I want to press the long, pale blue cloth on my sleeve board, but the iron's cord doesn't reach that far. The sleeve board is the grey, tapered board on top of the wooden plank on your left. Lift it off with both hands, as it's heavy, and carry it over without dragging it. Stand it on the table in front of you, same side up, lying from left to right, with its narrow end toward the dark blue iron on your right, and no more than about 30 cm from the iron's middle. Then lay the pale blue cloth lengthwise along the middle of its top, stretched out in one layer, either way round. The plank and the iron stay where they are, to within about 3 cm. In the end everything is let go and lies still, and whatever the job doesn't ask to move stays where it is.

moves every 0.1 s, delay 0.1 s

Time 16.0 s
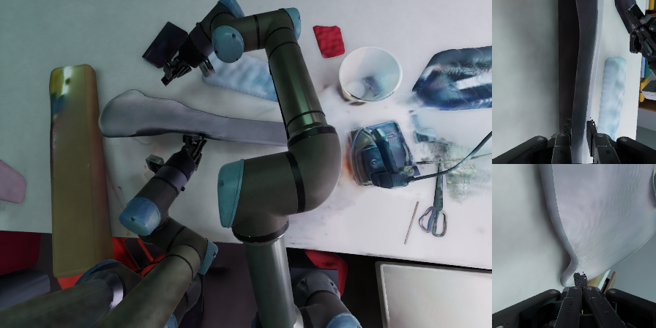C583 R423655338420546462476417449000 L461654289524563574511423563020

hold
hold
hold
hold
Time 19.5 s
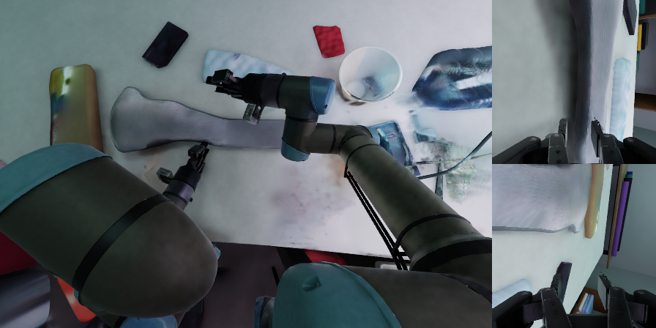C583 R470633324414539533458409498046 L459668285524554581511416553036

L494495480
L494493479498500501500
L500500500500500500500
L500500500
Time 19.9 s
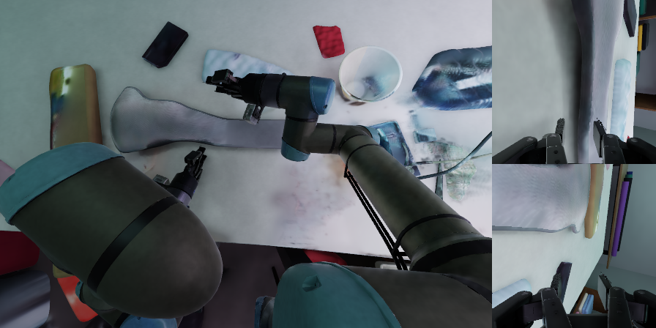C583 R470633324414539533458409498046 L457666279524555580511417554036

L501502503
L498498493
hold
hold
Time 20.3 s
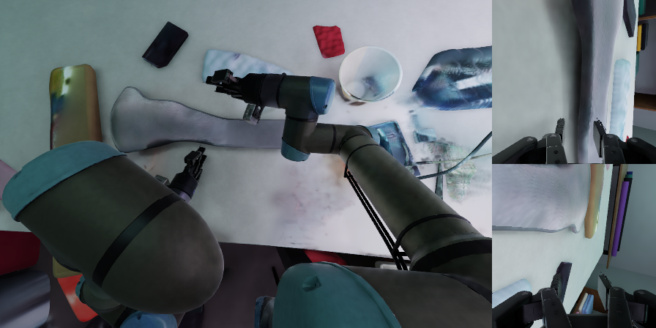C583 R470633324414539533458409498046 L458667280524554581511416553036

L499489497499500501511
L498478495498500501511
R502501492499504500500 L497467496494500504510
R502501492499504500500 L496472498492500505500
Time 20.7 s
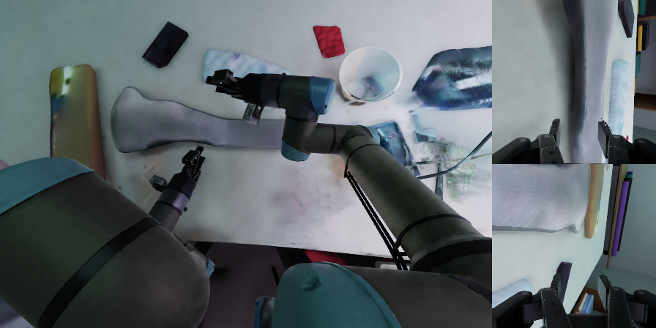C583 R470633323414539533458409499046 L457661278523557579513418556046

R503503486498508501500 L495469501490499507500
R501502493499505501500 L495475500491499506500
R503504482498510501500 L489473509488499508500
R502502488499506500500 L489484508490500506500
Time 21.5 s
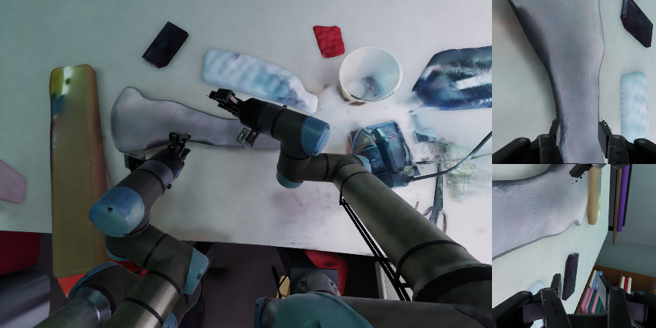C583 R474635310425540552462409514046 L447647288506584553527447580046

R507506465495519502500 L464498543477499515500
R507506465496519502500 L464498544476499515500
R507506465496519501500 L463498544477499515500
R507506465496519502500 L463498544476499516500
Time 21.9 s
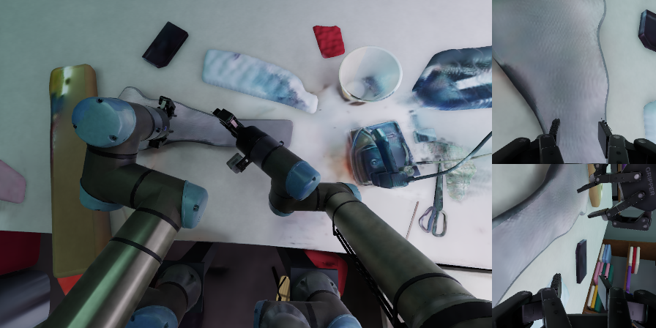C583 R476637298438541567469409527046 L434646303488596526534479592046

R507505465496519502500 L463498544477499515500
R508506465495519502500 L464498544476499516500
R508506465496519501500 L463498544476499515500
R507508466496519501500 L463498544476499516500
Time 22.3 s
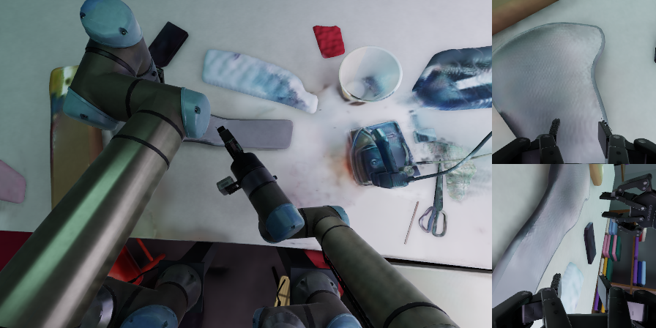C583 R479639285455544577478410539046 L421645319469595497533514593046

R505510467496519502500 L463498544476499515500
R502516472496519502500 L464498543477499515500
R501521475496519502500 L464498543476499515500
R497529485496517501500 L464506539476499515500
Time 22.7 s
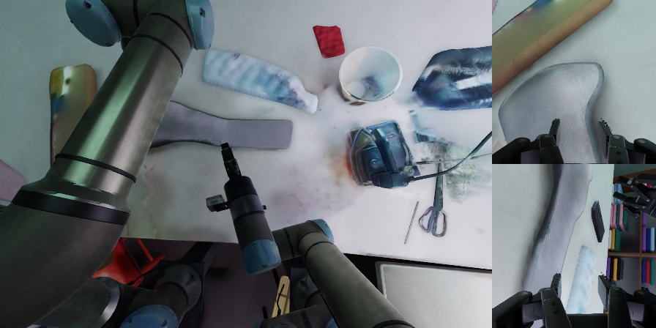C583 R481644275473547584490412546046 L408644335452582470526546585046

R495531491496514501500 L465513536476499515500
R491532501498510501500 L471527522480499513504
R491530503498507501500 L477535511483500511500
R491529506499506501500 L485540498488500508500
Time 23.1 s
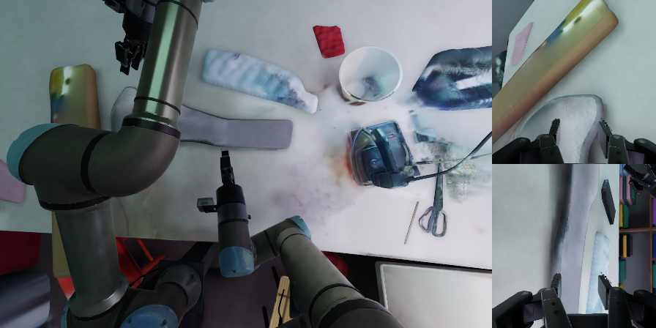C583 R478655274485550586499413550046 L397651344440563450516570569050

R492528506498506501500 L489539495490500506500
R492527505499506500500 L492534493493499505500
R492524505499505500500 L493531494494499504500
R495516502499503500500 L495518496497500503500
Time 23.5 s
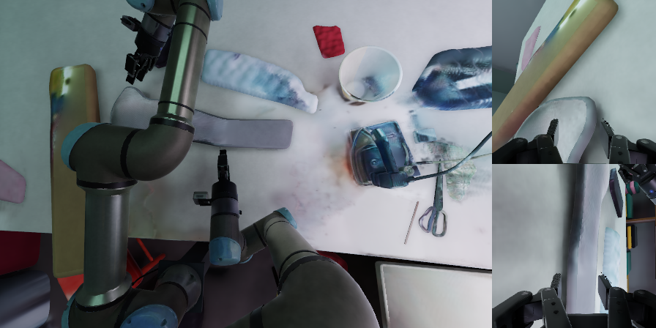C583 R475664276491551586503414551046 L394663342437553443510578562050

R498507501 L497508498
hold
L500498501
hold
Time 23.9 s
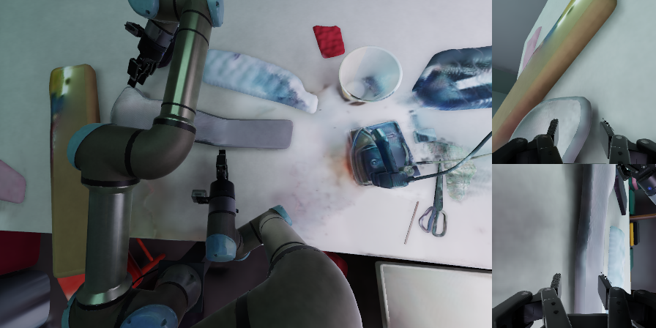C583 R475665276492551585503414552046 L393665342436551443510579561050

hold
hold
hold
R500502506 L496500498
R499503513 L492502495
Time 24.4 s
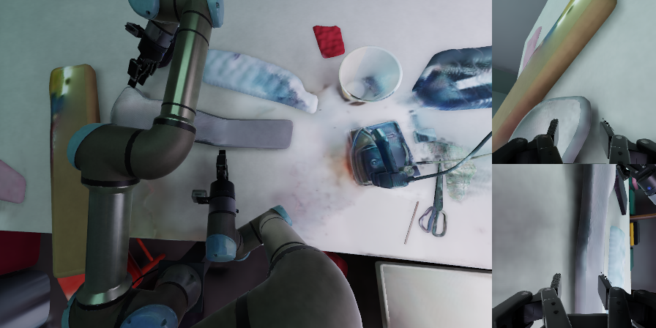C583 R475665276491551585504415552046 L393665342436551443510579561050

R499505519 L488503492
R499505519 L487504492
R500505518 L487503492
R500505517 L488504493
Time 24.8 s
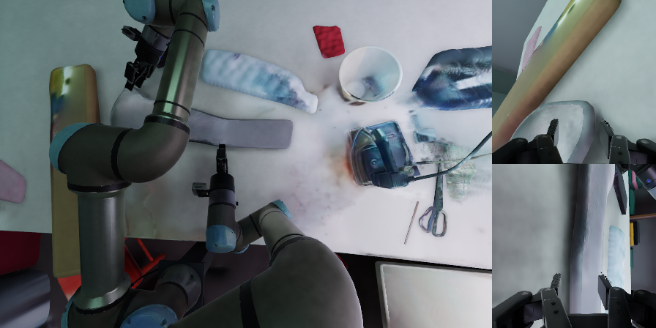C583 R474666283491551585504414552046 L389667339436551443510579561050

R500505514 L490503494
R499504512 L492503495
R499503510 L493501495
R500503510 L493501495
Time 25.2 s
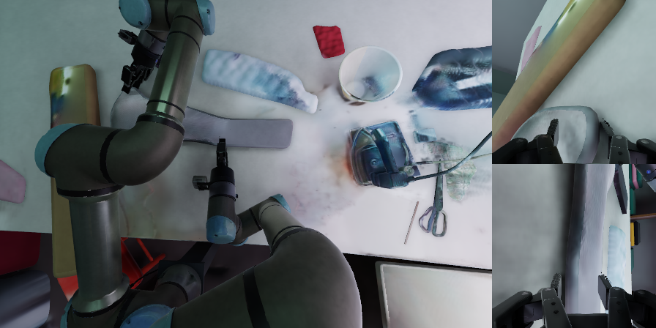C583 R474668287492551585504415552046 L386668337436551443510579561050

R500502507 L495501497
R500501503 L497501499
R500501501
hold
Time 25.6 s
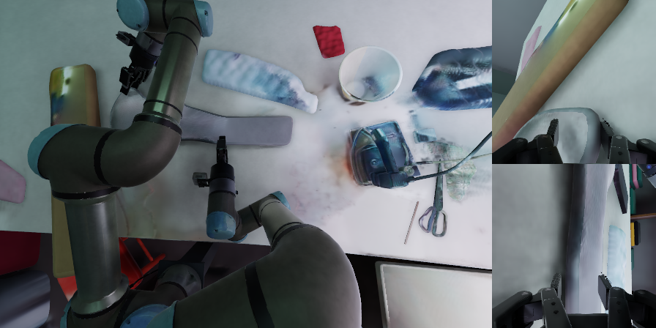C583 R474668289492551585504415552046 L385668336436552443510579561050

hold
hold
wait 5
R500500500500500500460 L500500500500500500460
R500500500500500500460 L500500500500500500460
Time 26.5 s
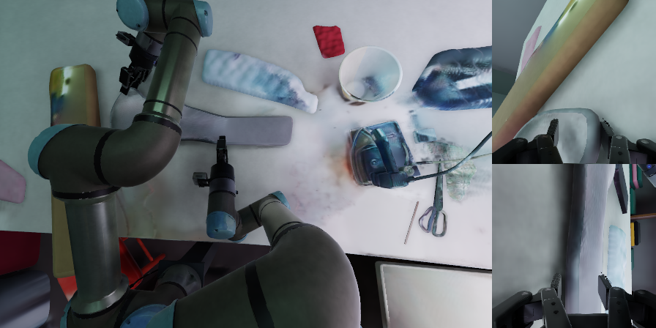C583 R474668289492551585504415552045 L384668336436551443510579561048

R500500500500500500460 L500500500500500500460
R500499500500500500470 L501500500500500500467
R500499500500500500476 L501500500500500500482
R500499500500500500477 L500500500500500500493
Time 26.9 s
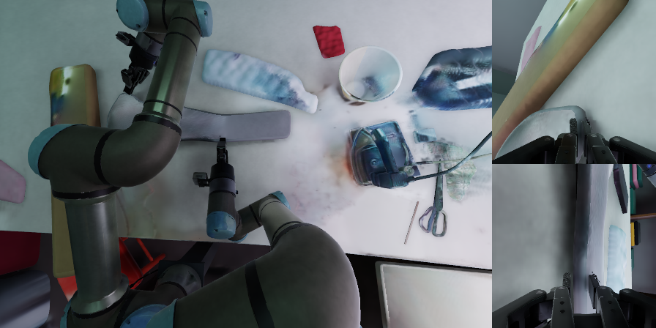C583 R474668289492552585503415552024 L384668336436551443510579560001

R500499500500500500477
hold
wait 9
R500500500500500500523 L502488501
R500500500500500500523 L504476503
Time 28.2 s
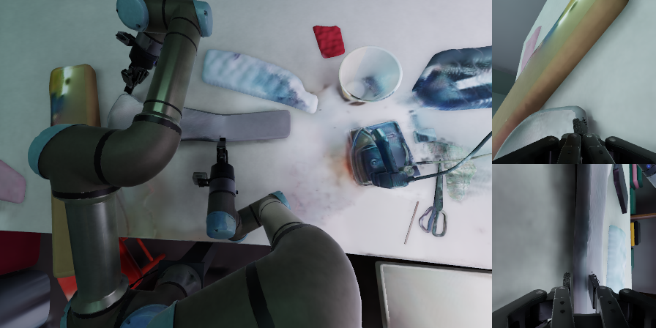C583 R474668289492551585504415552023 L384668336436551443510579560001

R501499492500500500523 L504460495508500496531
R501498485500500500516 L503452486517500493531
R502497478 L500454473524500490540
R502496479 L498461470527500490538
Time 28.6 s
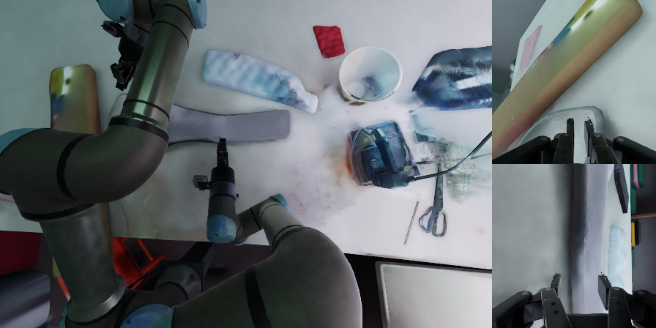C583 R475668285492552585503415552046 L386653333440564453515567573026

R507488481 L499475464527500490532
R511481485 L500481462528500490521
R517476489 L501489461527500490509
R520478492 L501492460528501489500
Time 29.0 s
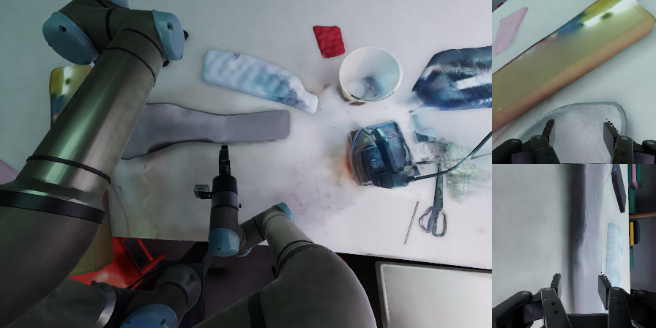C583 R478662279492552585503415552046 L386646320449583479521536591058

R524480496 L501495460528501489500
R526483497 L501495459528500489500
R526485499 L501495460527500490500
R524486499 L502495459527500490500
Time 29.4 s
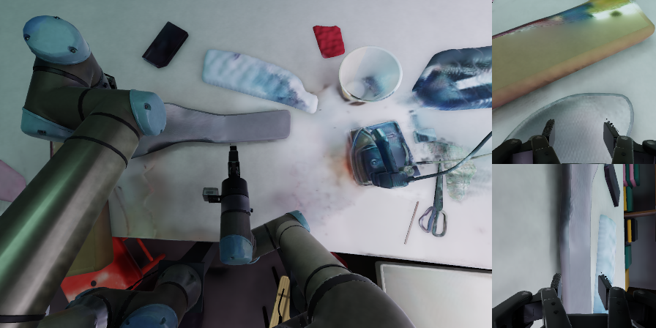C583 R487656277492552585503415552046 L386644305461592510524500597058

R514491500 L502495459527501490500
R506497500 L501495459528500489500
L501495459528500489500
L501495459527500489500
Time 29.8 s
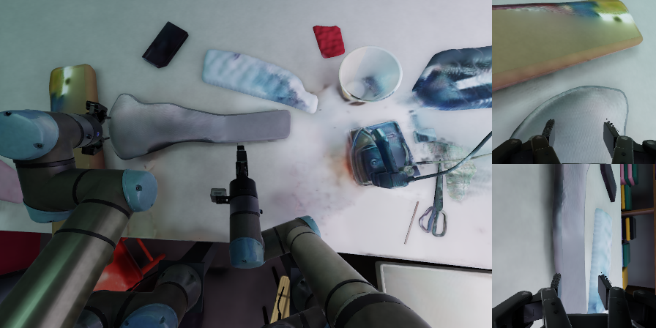C583 R491653277492552585504415552046 L387643291473587542522463590058

L502496460527501490500
L501496460527501490500
L501507464527500490500
L501516467527500489500
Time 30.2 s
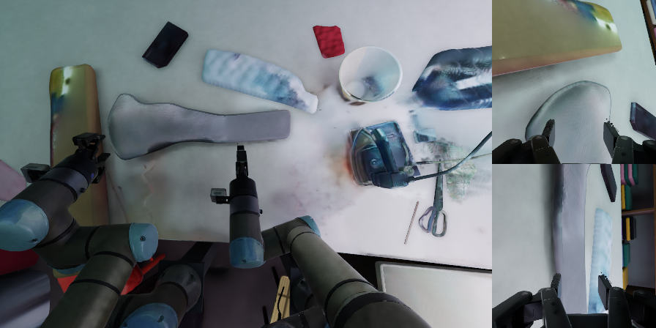C583 R491654277492552585503415552046 L388641277484570570516432572058

L501531478521500491500
L500536486517500493500
L500537494511500496500
L500533496509500496500
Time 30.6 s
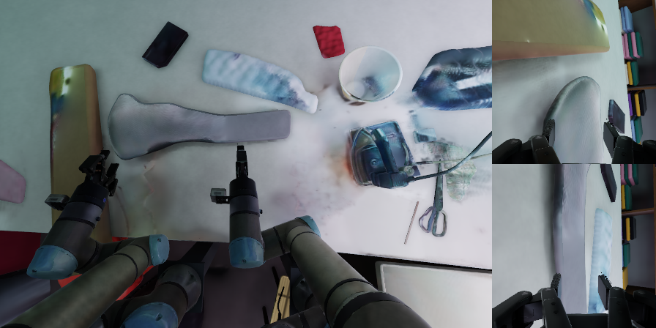C583 R491654277492552585503415552046 L388653272490553584509416553058

L500518498505500498500
L500509499
hold
hold
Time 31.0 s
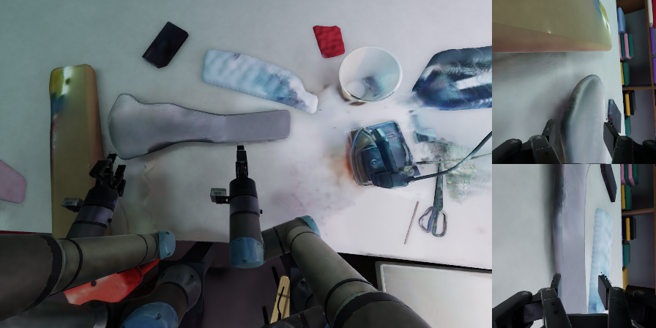C583 R491654277492552585503415552046 L388657271490549587508413550058

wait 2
L499505507
L498509516
L497513524
L497514525
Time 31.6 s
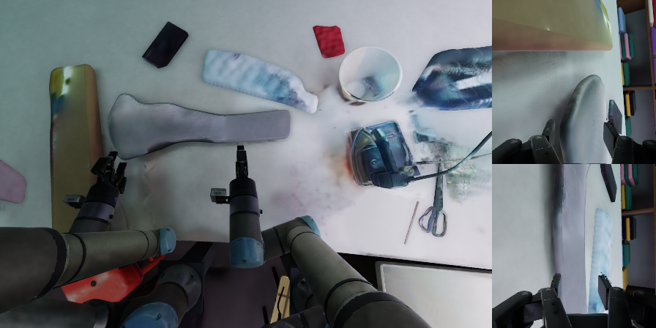C583 R491654277492552585503415552046 L388660276490549587508413550058

L498514522
L498512520
L498510517
L498509516
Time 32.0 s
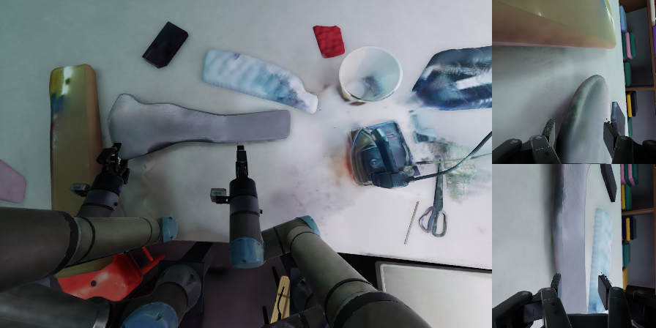C583 R491654277492552585503415552046 L387664283490549587508413550058

L499506510499500500460
L500503504499500500460
L500500500500500500460
L500499500501500500460
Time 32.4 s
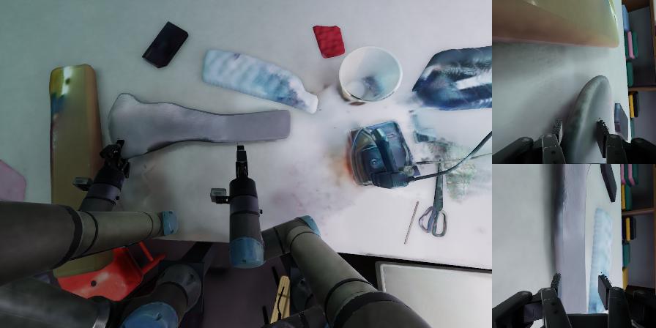C583 R491654277492552585503415552046 L387665286490549587508414550039

L500501500500500500462
L500502500499500500463
L500501500499500500463
hold
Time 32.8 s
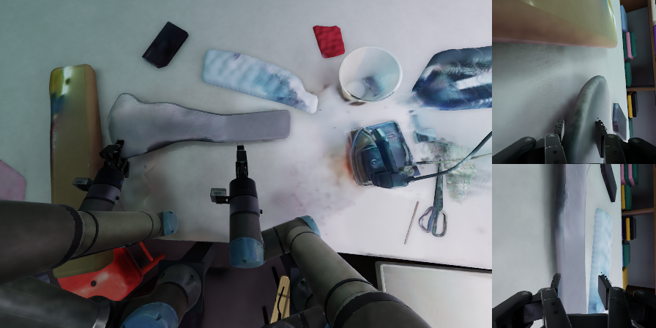C583 R491654277492552585503415552046 L387665286490549587508414550038

hold
hold
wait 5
R503500504501499501500 L500494501
R505500508 L500486503
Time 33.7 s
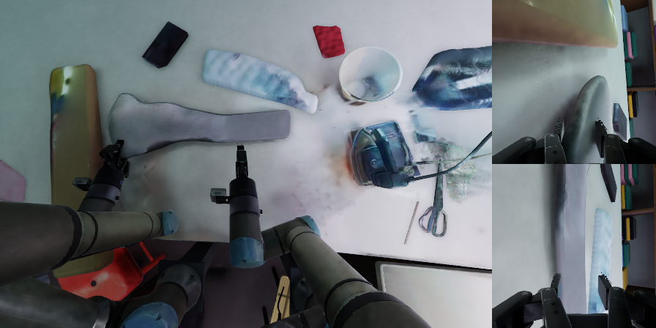C583 R491654278491551585504414552046 L387665286490550586508414550038

R508501513502498502500 L500480505
R508501513 L500478506501500500464
R509501514502498503500 L500478508501500500467
R508500514501499503500 L501478509501500500470
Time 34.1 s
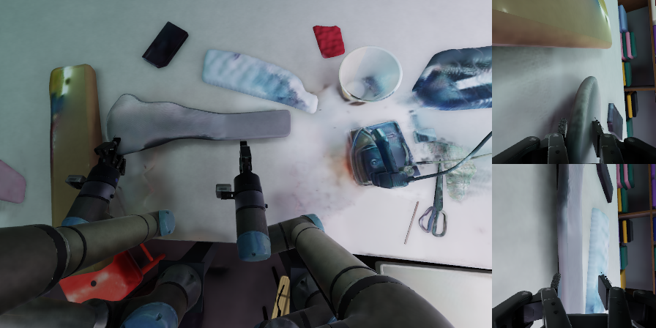C583 R494654282488549586504414550046 L387658288490550586508414550029

R508501514501498503500 L501478510501500500472
R508501514501498502500 L501479510501500500474
R508501512 L501479511501500500476
R507500512502499502500 L501480511501500500478
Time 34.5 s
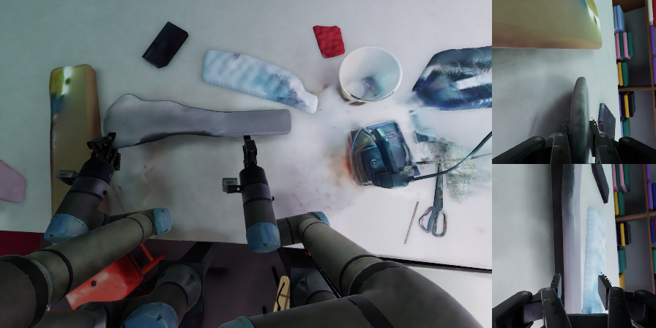C583 R496654287485548587506413549046 L387652291490550586508414551022

R504500507 L501486507501500500479
R503501503 L500492504501500500480
L500497501501500500481
L500498501501500500481
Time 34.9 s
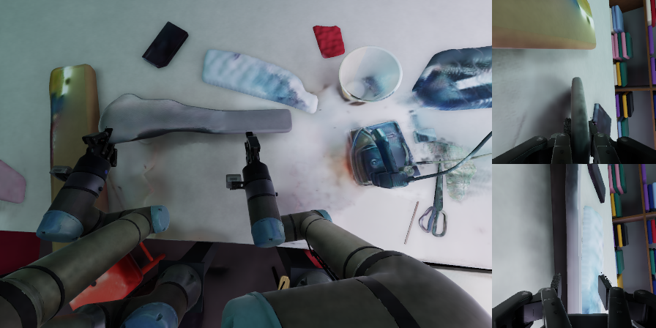C583 R497654289484546587507412548046 L387649293491550586507414550020

L500498501
L500498501
L500498501
hold
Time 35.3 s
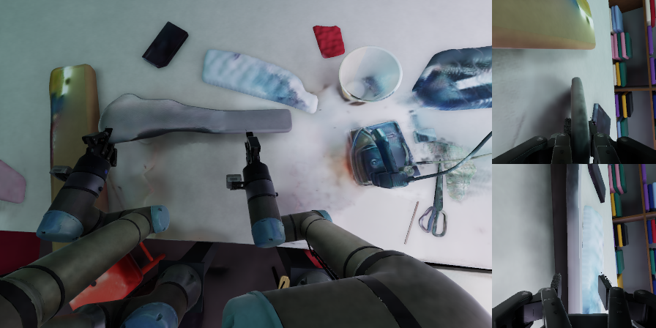C583 R498654289484546587507412548046 L387648293491549587507414550020

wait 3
R498505509
R496511517
R495515524
R495516523
R496513521
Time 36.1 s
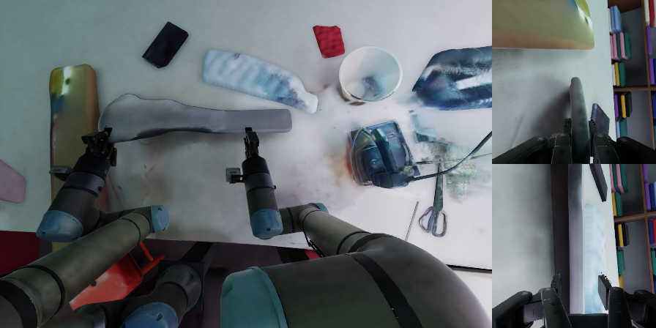C583 R496659296484546587507412548046 L387648293491549587507413550020

R496511518
R496508515
R497508514
R498505509500500500460
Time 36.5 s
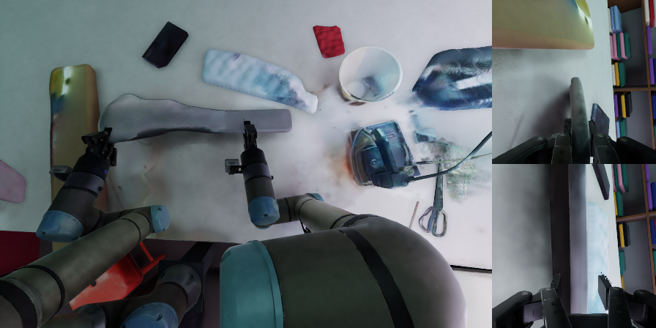C583 R495662302484546587507412548046 L387648293491549587507413550020

R499502504500500500460
R499500500500500500460
R500500500500500500470
R500500500500500500478
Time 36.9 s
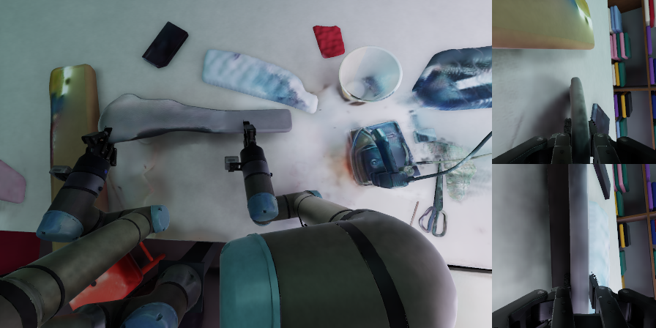C583 R495663303484546587507412548022 L387648293491549587507414550020

R500500500500500500479
R499500500500500500479
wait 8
R500495500 L500495500
R500489500 L500490500
R500485500 L500485500
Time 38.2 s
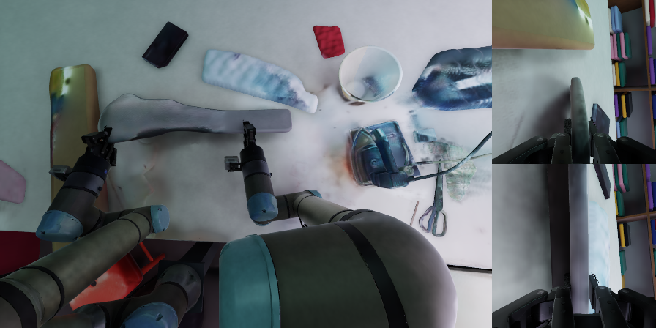C583 R495662302484547587507413548022 L387647293490549586507414550020

R500482500 L500484500
R500483500 L500484500
R500483500 L500484500
R500488501 L500490500
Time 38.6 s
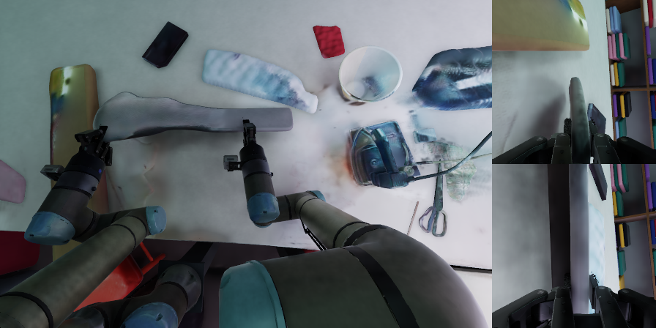C583 R495657302484547587507413548022 L387642293490549586507414550020

R500492501 L500494501
R500497500
R500496500
R500497500
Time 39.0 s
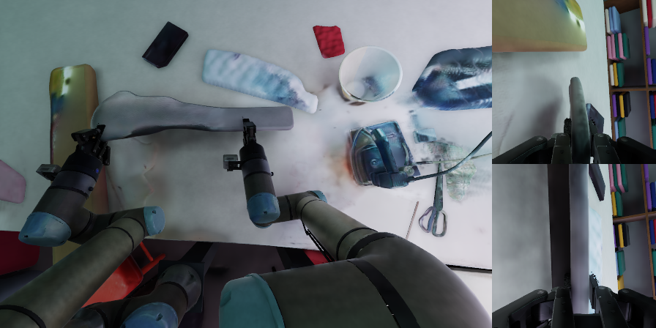C583 R495656302484547587507413548022 L387641293490549587507414550020

R500496501
R500497501
R500498501
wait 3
R507498494 L507499495
R514498488 L514499491500501500490
R523498482500501500490 L523499486
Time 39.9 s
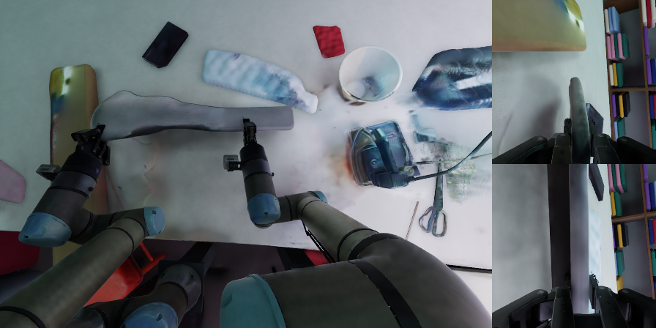C583 R497655301484547587507413548022 L389641291491549587508414550020

R526498481 L526499486500502500490
R530499483500502500490 L531501488
R532501487 L532502491
R529505492 L529506495
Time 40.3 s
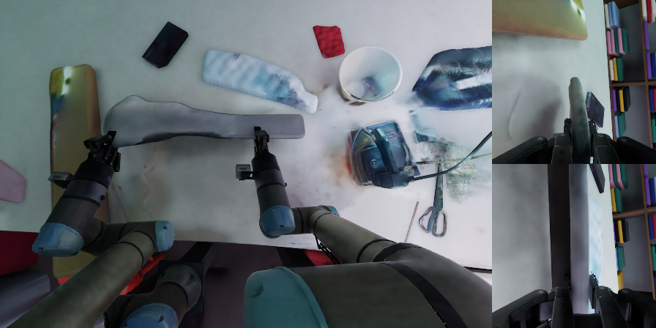C583 R507655295486547587508413548021 L399641287492549587508414550020

R524509494 L524510496500501500490
R513514496 L514514498
R506515498 L507515499
R500514500 L501514500
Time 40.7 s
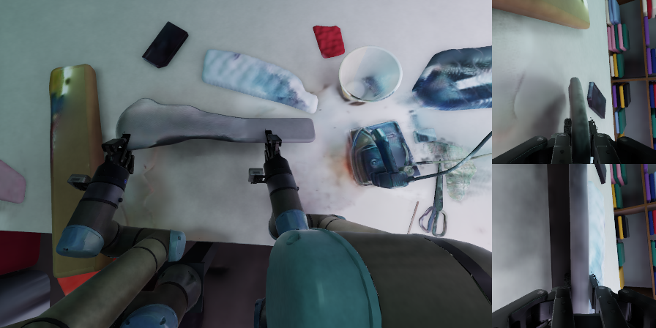C583 R513659293486547587508413548021 L405645286493549587509414550020

R500513500 L501514500
R500508500 L501509499
R500504500 L500505499
L500501499
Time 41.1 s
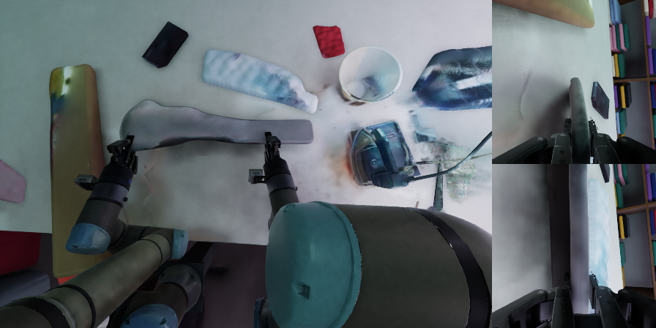C583 R513662293486546587508412548021 L405648287493549587509413549020

hold
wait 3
R500501500500501500525
R500501500500501500525
R500501500500501500525
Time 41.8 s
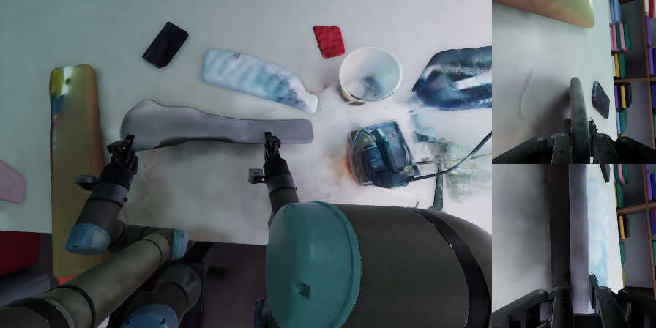C583 R513662293486546588508412547030 L405648286493549587509414549020

R501502499499500500516
R501502499499500500505
hold
hold
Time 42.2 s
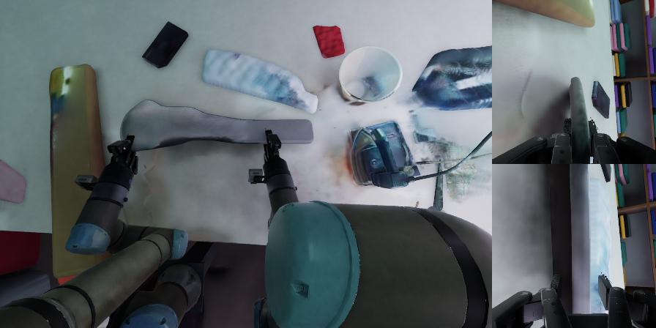C583 R513663293486547587508413548046 L406648286493549587509414550020

hold
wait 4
R501495492
R502491483
R504487476
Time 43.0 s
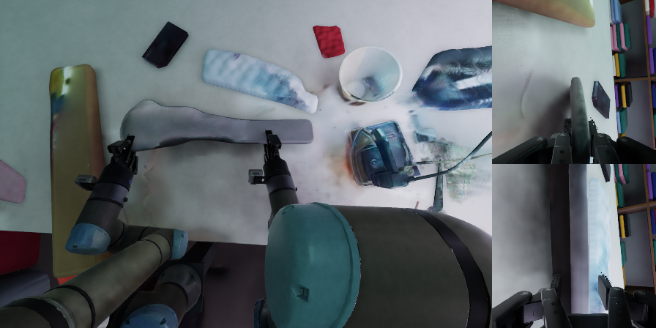C583 R514661290486547587508413548046 L405648286493549587509414550020

R505487475
R505483476
R505479476498501500500
R505468485494502500500 L500507496
